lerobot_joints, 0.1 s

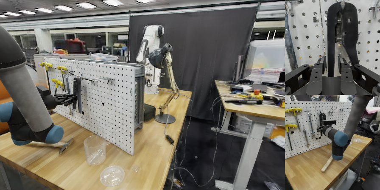R joints -160 -34 109 -254 -120 4, 628 233 216, 98 -18 -1, -18 -98 -7, 26. Camera 157 -445 468, 84 45 -30, 48 -88 2
{"j1.pos": -160.5, "j2.pos": -34.5, "j3.pos": 108.9, "j4.pos": -254.1, "j5.pos": -120.1, "j6.pos": 4.1, "grip.pos": 30}

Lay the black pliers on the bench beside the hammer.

{"j1.pos": -160.7, "j2.pos": -34.4, "j3.pos": 108.7, "j4.pos": -254.0, "j5.pos": -119.9, "j6.pos": 4.0, "grip.pos": 30}
